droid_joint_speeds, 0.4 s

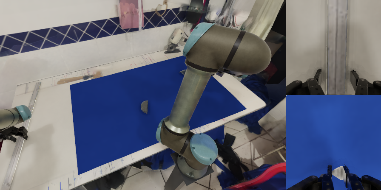R joints 34 -69 108 -129 -90 -81, 420 -705 62, 0 0 -100, -43 90 0, 23. L joints 100 -67 114 -138 -91 18, 502 543 12, 0 0 -100, 12 99 0, 58. Camera -119 -8 821, 61 -24 -75, -38 -93 -1

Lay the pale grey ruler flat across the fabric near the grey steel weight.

[0.00, 0.00, 0.00, 0.00, 0.00, 0.00, 1.00, 0.00, 0.02, 0.01, -0.02, 0.00, 0.00, 0.33]
